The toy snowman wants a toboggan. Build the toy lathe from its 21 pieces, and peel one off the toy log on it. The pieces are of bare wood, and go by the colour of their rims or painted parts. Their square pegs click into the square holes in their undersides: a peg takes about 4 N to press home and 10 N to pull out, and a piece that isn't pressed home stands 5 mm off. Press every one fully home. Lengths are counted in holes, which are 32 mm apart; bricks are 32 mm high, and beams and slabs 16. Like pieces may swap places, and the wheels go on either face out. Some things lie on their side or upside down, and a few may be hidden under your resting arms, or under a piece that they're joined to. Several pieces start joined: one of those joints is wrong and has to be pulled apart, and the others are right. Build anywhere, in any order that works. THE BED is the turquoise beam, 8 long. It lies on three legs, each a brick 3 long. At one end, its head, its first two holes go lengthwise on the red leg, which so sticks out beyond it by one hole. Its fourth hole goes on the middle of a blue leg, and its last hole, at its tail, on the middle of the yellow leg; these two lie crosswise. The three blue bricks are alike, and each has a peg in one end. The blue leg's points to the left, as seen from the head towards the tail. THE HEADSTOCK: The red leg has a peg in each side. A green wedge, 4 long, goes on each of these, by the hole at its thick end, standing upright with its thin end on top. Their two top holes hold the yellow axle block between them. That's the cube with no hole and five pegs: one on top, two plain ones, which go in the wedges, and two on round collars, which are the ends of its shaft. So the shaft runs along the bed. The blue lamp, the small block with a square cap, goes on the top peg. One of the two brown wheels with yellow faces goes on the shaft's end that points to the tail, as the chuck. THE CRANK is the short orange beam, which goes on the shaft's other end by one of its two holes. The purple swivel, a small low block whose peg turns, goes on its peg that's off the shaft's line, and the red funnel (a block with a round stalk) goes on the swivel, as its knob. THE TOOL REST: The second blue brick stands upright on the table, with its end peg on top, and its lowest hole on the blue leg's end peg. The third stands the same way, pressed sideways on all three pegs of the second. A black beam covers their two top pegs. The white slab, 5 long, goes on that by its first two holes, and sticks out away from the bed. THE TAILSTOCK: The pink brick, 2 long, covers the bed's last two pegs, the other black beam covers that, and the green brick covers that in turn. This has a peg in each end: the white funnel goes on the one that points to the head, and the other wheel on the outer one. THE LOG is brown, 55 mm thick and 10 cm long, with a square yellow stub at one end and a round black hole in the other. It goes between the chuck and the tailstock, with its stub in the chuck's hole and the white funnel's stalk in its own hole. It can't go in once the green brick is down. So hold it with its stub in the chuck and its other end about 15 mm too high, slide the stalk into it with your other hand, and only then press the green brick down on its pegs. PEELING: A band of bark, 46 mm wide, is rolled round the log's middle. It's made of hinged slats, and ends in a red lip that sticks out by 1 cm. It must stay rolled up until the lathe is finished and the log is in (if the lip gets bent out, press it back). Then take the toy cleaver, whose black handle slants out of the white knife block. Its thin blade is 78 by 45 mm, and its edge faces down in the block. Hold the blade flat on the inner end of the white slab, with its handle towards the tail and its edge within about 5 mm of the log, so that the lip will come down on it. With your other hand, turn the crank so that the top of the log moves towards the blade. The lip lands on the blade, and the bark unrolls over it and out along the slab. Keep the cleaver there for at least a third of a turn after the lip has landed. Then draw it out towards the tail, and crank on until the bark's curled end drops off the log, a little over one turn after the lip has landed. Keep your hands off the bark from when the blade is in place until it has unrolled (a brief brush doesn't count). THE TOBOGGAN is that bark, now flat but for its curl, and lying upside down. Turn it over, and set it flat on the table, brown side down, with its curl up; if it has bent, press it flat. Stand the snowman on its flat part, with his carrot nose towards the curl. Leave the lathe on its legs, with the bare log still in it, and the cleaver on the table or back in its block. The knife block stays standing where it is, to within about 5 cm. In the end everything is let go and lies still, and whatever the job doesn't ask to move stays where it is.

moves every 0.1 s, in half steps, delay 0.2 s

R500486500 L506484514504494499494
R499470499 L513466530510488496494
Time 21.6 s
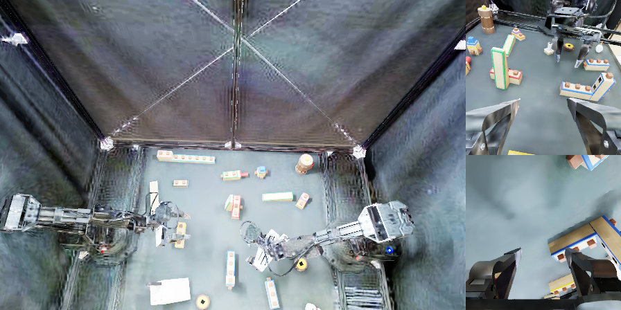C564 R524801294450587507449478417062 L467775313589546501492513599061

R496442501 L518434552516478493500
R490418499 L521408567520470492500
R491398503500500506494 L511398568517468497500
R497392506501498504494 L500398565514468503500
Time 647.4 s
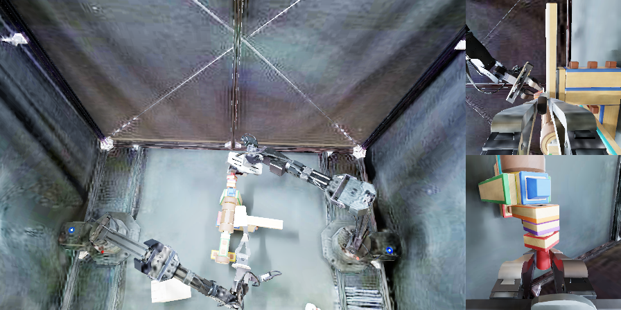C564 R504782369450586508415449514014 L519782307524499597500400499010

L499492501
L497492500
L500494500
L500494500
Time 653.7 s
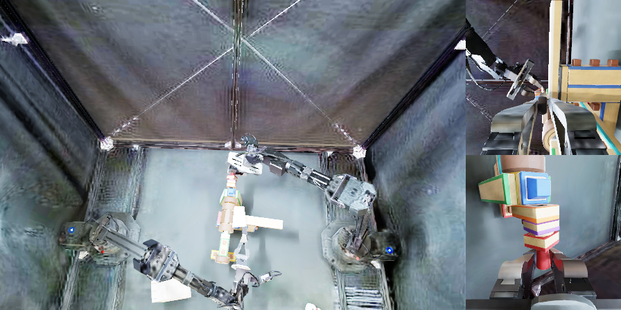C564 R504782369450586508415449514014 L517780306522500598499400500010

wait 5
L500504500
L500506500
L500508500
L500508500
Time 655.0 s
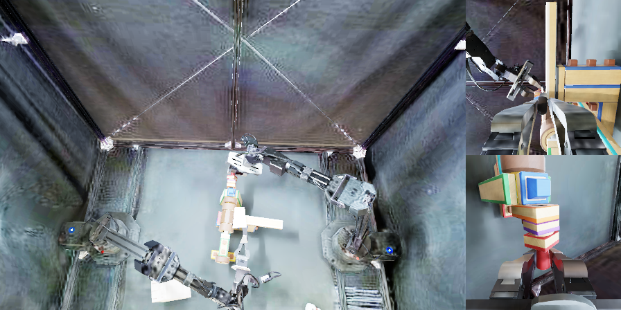C564 R504782369450586509415449514014 L518782306522499597500400498010

L497512503
L499512501
L499510501
L497508503
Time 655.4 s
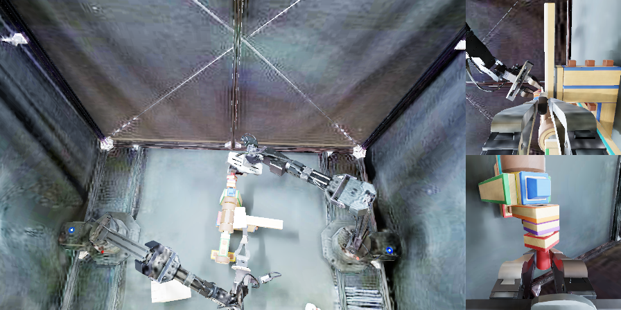C564 R504782369450586509415449514014 L518782306523498597500400498010

L497508503
L497508500
L499508501
L497508503
L497508503
L499508501
L497508503
L497508503
L497508503
L497506503
L497508503
L497508503
L499508501
L500500500500500500490
hold
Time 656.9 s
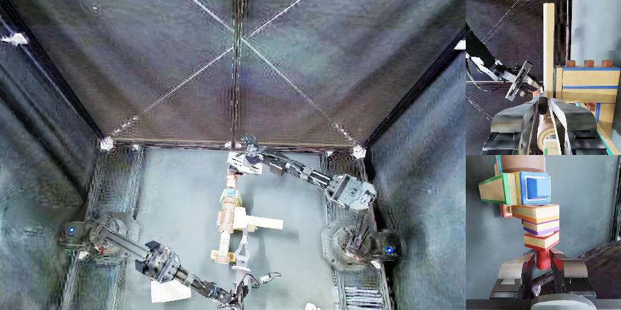C564 R504782369450586509415449514014 L518783306523498597499400498010

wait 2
R513504499
R525504497
R534508497
R533512496
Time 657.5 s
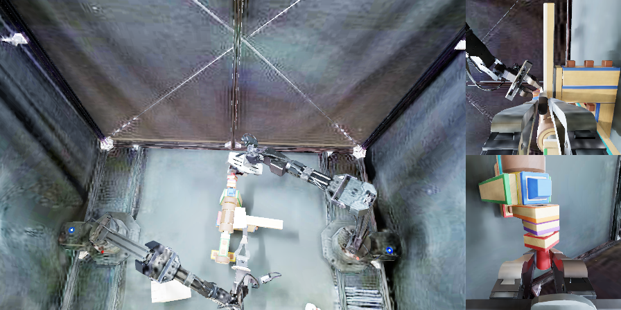C564 R505782369450586509415449514014 L518783306523498597499400498010

R531518497
R531524495
R528530497
R525536495
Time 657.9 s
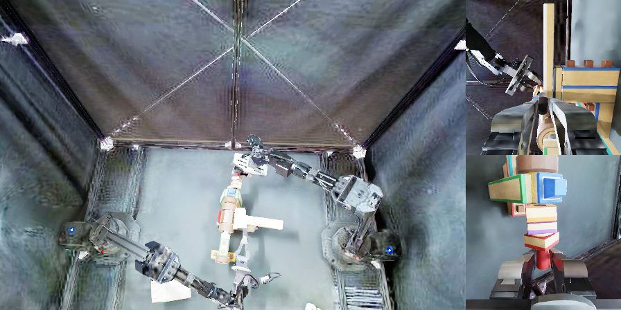C564 R510783368449585509416448514014 L518783305523498597499400498010

R523540497
R517546497497498494490
R511550497497498494490
R506552497497498494490
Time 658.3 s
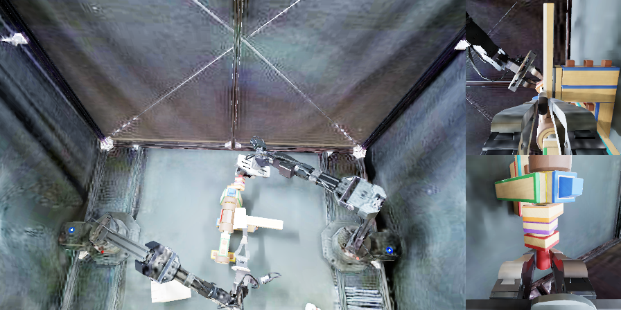C564 R512786368448585510416447514014 L518783305523498597499400498010

R500558497496498493490
R496562496496498493490
R489558494496498493490
R484554496496498493490
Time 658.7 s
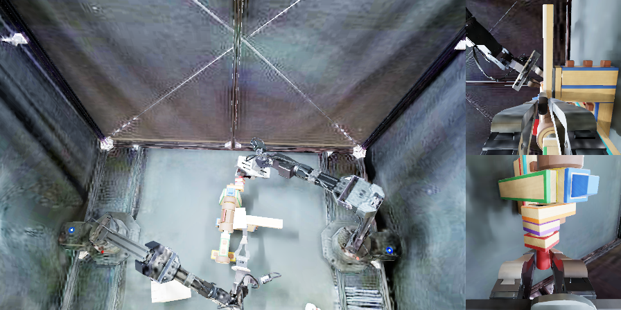C564 R512789369448585510416447513014 L518783305523498597500400499010

R477546497496498496490
R470538498
R466528500
R463522500
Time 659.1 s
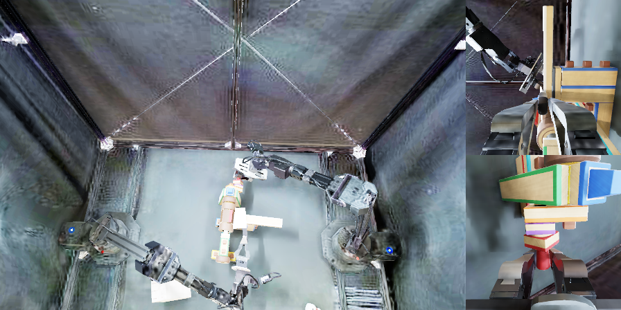C564 R510795369449586509415448513014 L518783305523498597500400499010

R465516498
R463510497
R465504498
R465500498
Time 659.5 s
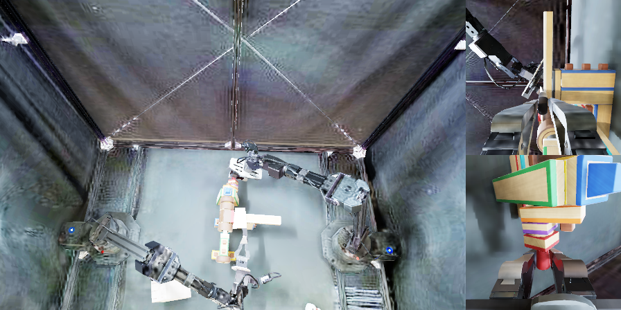C564 R505796370449586509415448513014 L518783305523498597499400498010

R467494498
R469486497
R475482497
R477482494
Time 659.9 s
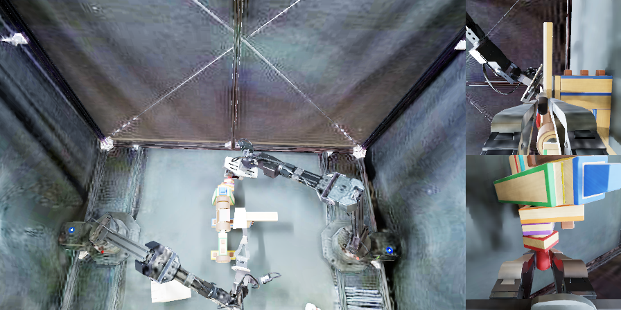C564 R501795371450586509415449512014 L518783305523498597499400498010

R483484494
R487484493
R493480493
R497476491
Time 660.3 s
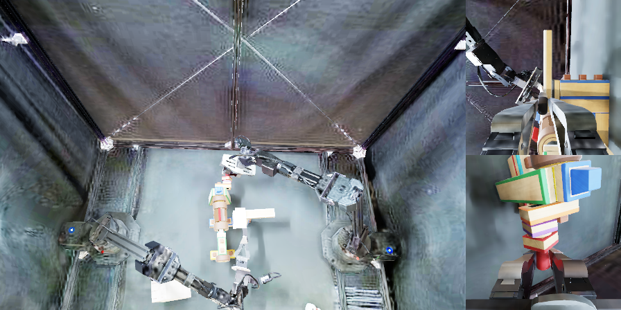C564 R499790371450586509415449512015 L518783305523498597499400498010

R504472490
R510470490
R507480493
R504494493
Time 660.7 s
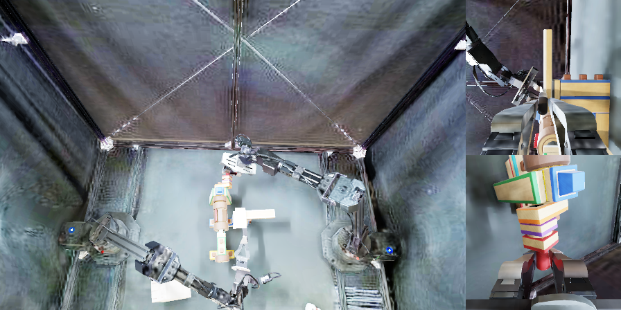C564 R499786371450586509415449513015 L518783305523498597499400498010

R503504494
R503506494
R503504494
R503506494
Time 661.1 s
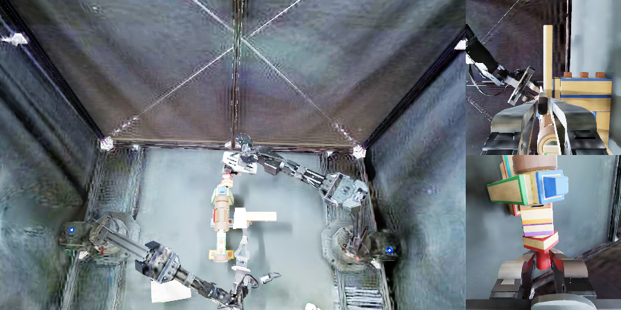C564 R500784370449586509415448513015 L518783305523498597499400498010

R503506494
R503506494
R503506494
R501506493
R503504494
R503504494
R501506493
R503504494
R503506494
R501504496
R501506496
R501506496
R500506497
R500506497
R501504496
R500506494
R500506497
R501506496
R501506496
R500506497 L500494500
R500504497 L500490500
R501506496 L497484503499498499490
R500506497 L496478504499494499490
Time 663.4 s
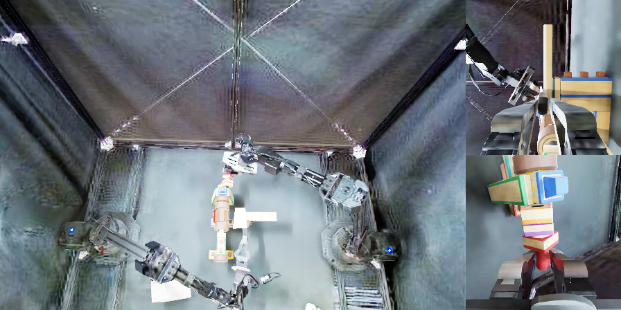C564 R500784370450586509415449513015 L518783305523498597500400498010

R500506497 L489482511497488497490
R500506497 L487482515496486496490
R500506497 L489486517496486496490
R500506497 L490490518496484496490
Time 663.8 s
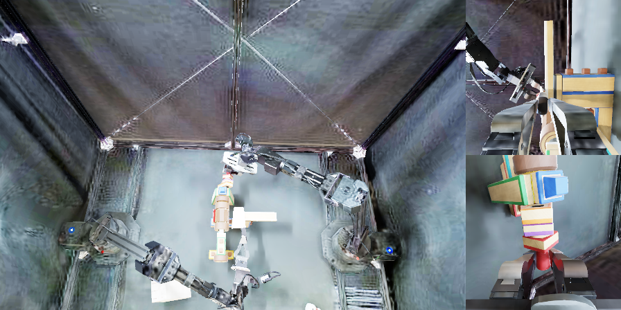C564 R500784370450586509415449513015 L517782306520498598501400498010

R500504497 L489492517496484496490
R500506497 L491498514497488497490
R500504497 L494500511499490499490
R500506497 L494502511499490499490
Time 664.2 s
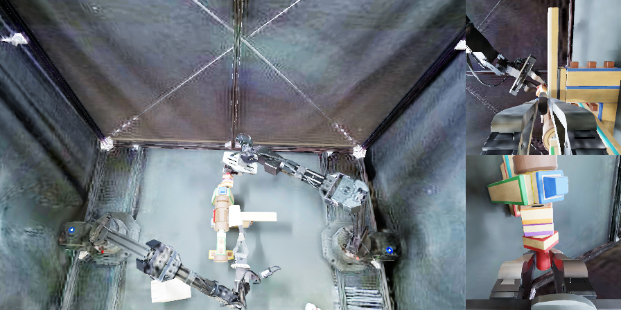C564 R500784370450586509415449513015 L514781308512499599500400499010

R500506497 L497500511499492499490
R500504497 L500502508
L500500506
hold
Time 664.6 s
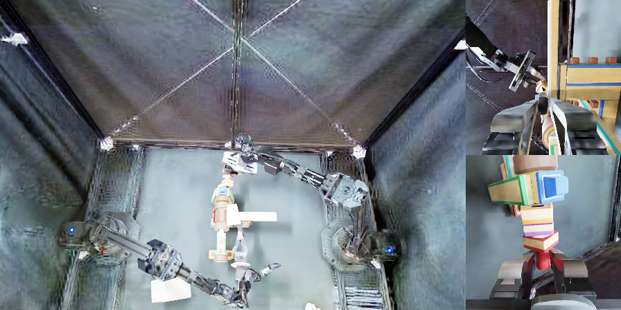C564 R500784370450586509415449513015 L513781309508499600500400499010

R500502497
hold
hold
hold
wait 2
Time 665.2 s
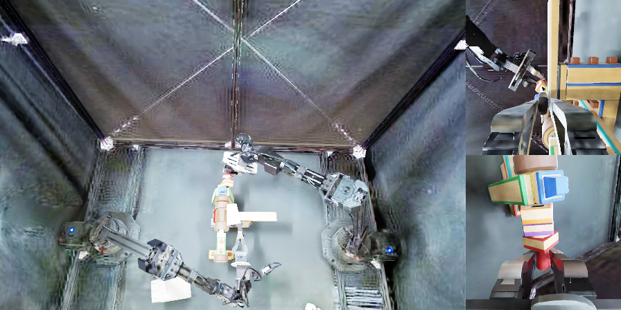C564 R500784370450586509415449513015 L513781309508499600500400499010

hold
hold
L501504499
L501506499
L501508499
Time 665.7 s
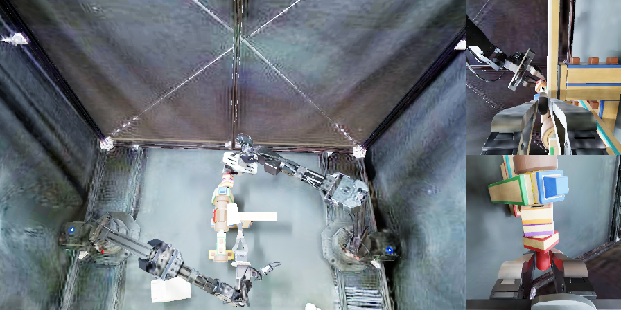C564 R500784370450586509415449513014 L513781310507500600500400500010

L500508500
L500508500
L500510500
L500512500
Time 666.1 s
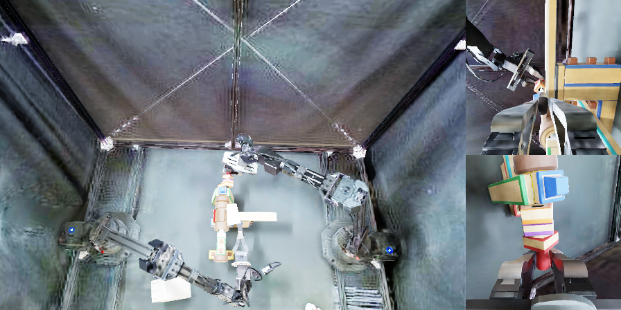C564 R500784370450586509415449513014 L514782310507500600500400500010

L500500500500500500490
hold
hold
hold
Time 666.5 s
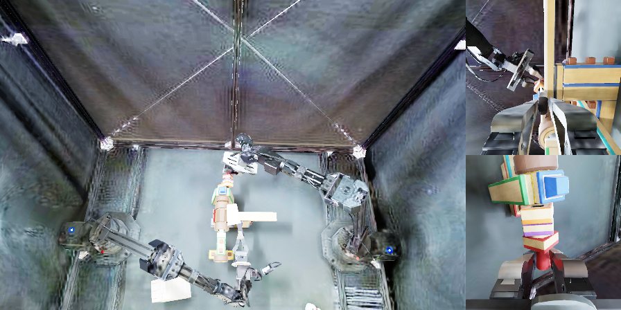C564 R500784370450586509415449513014 L514782310507499600501400499010

R508508503
R516512504
R517516503
R514514503
R511512503
R508512503
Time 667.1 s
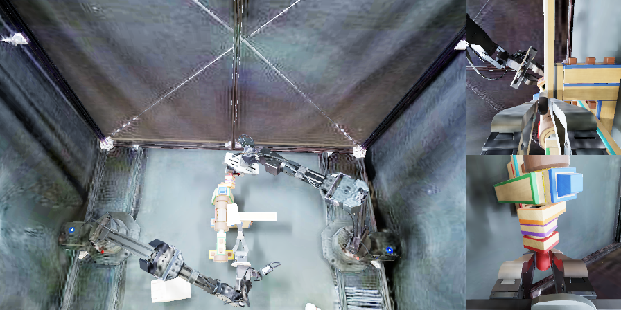C564 R502787370451587508414450514014 L514782310507499600501400499010

R506514503
R507514504
R503518503
R500522503
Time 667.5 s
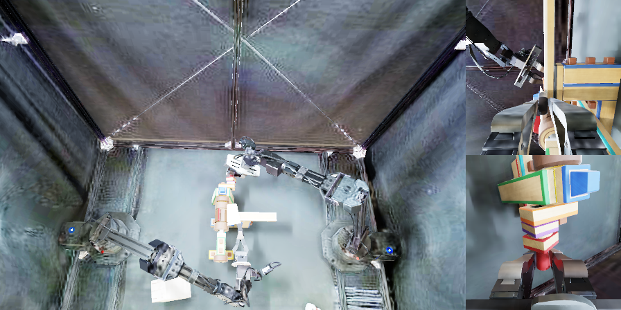C564 R503790370450586508415449514014 L514782310507499600501400499010

R499526504
R496528504
R493526504
R490526504
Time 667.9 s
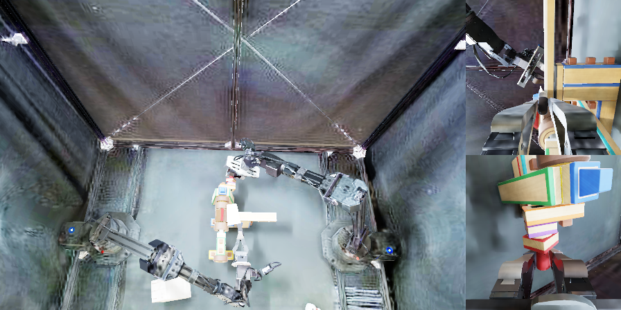C564 R503793370450586508415449514014 L514782310507499600501400499010

R487522504
R486522506
R483518506
R480516506
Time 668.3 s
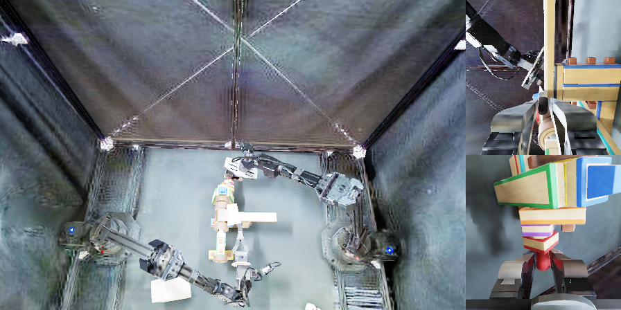C564 R501797370449586508415449515014 L514782310507499600500400499010

R479514507
R477510506
R477508506
R477504506
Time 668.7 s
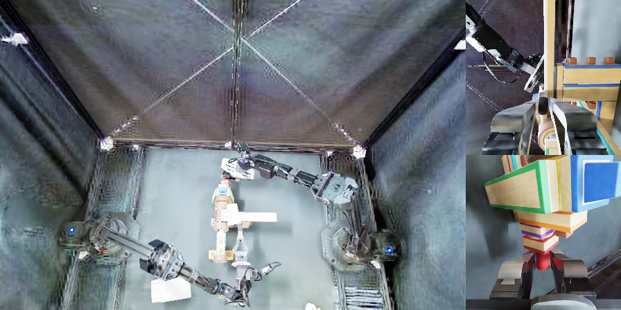C564 R497799370449586508415449515014 L514782310507499600500400499010

R477502506
R479500504
R482500504
R482496504
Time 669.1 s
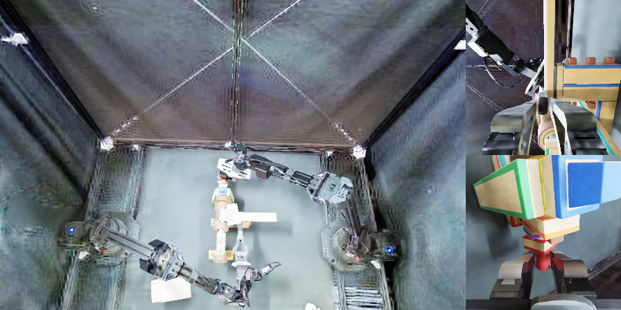C564 R494799370450586508415449514014 L514782310507499600500400499010

R482494504
R483494503
R487494504
R489496503
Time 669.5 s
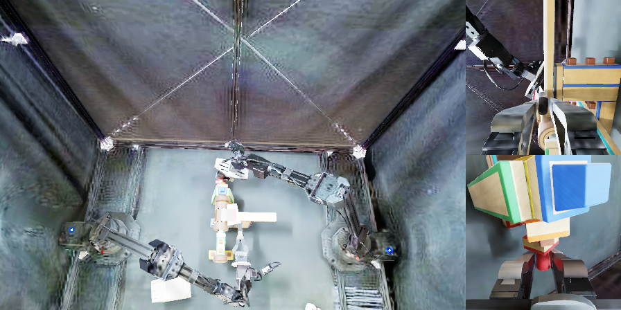C564 R492799370450586507415450514014 L514783310507499600500400499010

R490494504
R490494504
R491494503
R493494504
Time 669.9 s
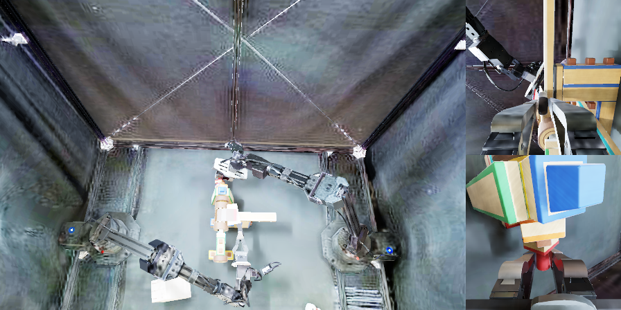C564 R491799370451587507415450514014 L514783310507499600500400499010

R493494504
R493494504
R493494504
R493494504
R494494503
R497496503
R497496503
R499496504
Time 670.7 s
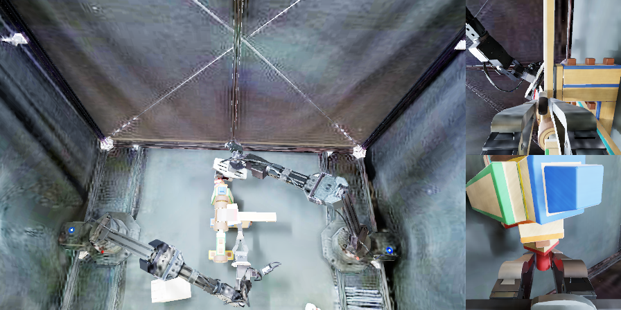C564 R491799370450586508415450513014 L514782310507499600501400499010

R497496503
R499496504
R499496504
R499496504
R499496504
R499494504
R497496503
R499498504
R499498504
R500498503
hold
R501498504
R493496504
R484496501
R483490503
R484486501
R487482501
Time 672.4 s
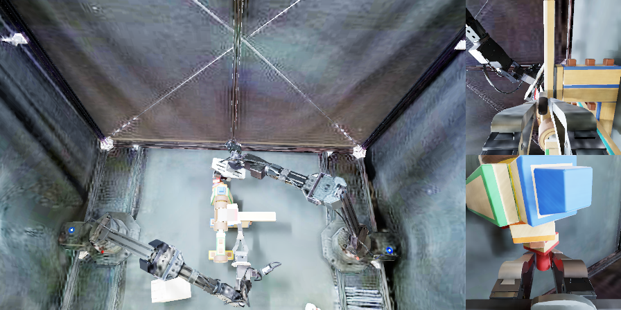C564 R489798370450586508415449513014 L514782310507499600501400499010

R487478501
R490476501
R494472503
R497480503
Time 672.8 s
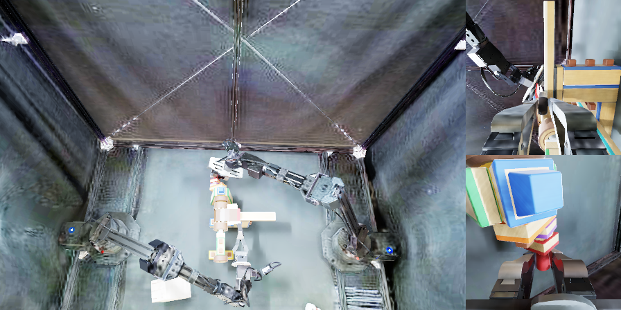C564 R486796370450586508415450513014 L514782310507499600501400499010

R500486503
R500488503
R500492503
R501490504
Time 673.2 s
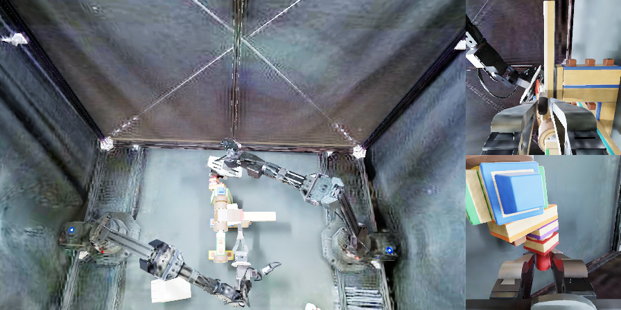C564 R486794370450586508415450513014 L514782310507499600501400499010

R503494503
R503492503
R501492504
R501492504
R503494503
R501494504
R501494504
R501492504
R501494504
R503494503
R501494504
R503494503
R501492504
R503494503
R501492504
R501494504
R501494504
R501494504
R501494504
R501492504
R503494503
R501494504
R503496503
R501490501
R501486501
R501476501
R500472500
R504466501
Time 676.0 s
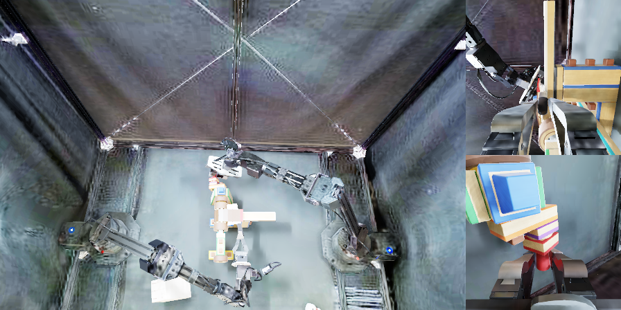C564 R485793370450587508415450513014 L514782310507499600501400499010

R507462501
R510460501
R511458503
R516460502
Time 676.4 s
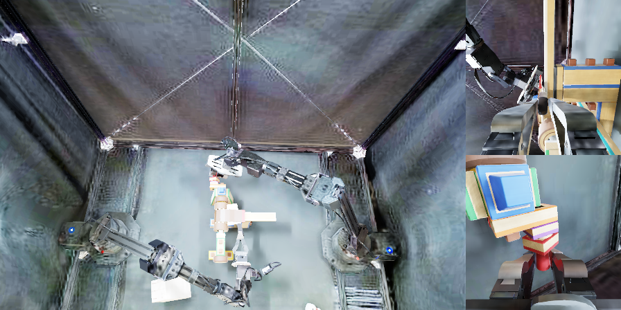C564 R486791370451587507414451514014 L514782310507499600501400499010

R521464504
R517472503
R514482503
R511486503
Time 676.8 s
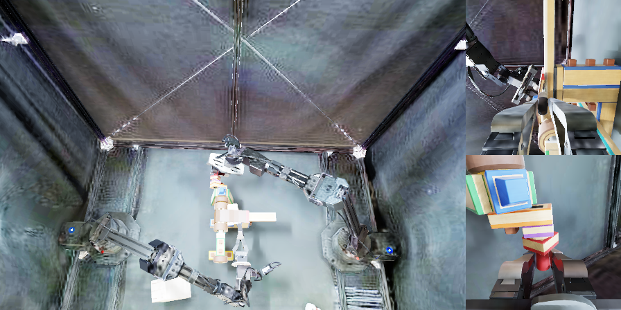C564 R487787370451587508414450513014 L514782310507499600501400499010

R508488503
R508488503
R508488503
R508490503
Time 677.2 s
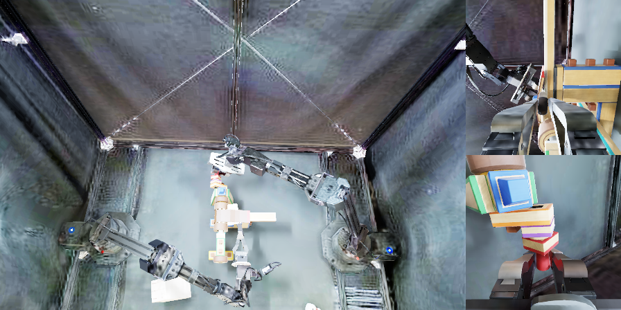C564 R488786370450587508415450513014 L514782310507499600501400499010

R510490501
R508488503
R508488503
R508488503
R508490503
R508488503
R508490503
R508490503
R508490503
R508490503
R508490503
R508490503
R508490503
R508488503
R508490503
R504494501
R504494501
R504496501
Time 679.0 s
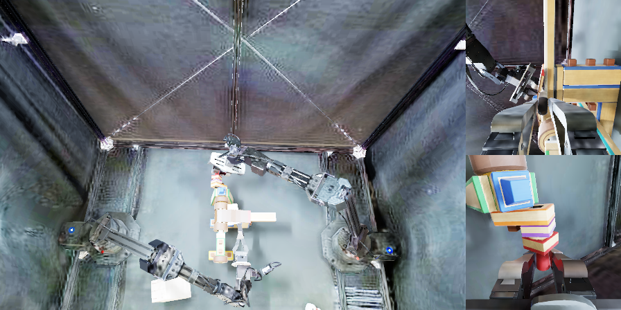C564 R488785370450586508415450513014 L514782310507499600501400499010

R503496500 L500500492
R501494501 L500500483
R503496500 L500500463
R501496501 L500502449
R501496501 L500510435
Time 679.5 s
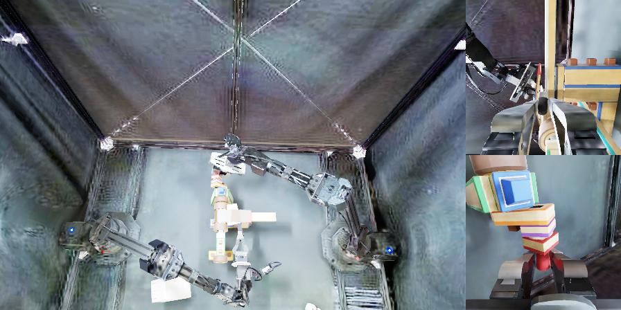C564 R488785370450586508415450513014 L513782309506499600500400499010

L500512429501502501490
R503498503 L502514445
R503496503 L502516456
R503498503 L503516463
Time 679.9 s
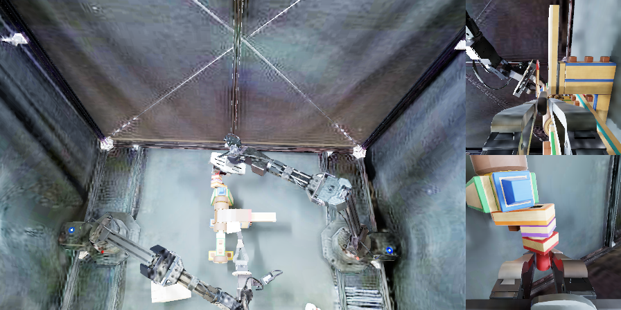C564 R489785370450586508415450513014 L513780301505500600499400500010

L503516466
L503514472
L502514473
L503514475
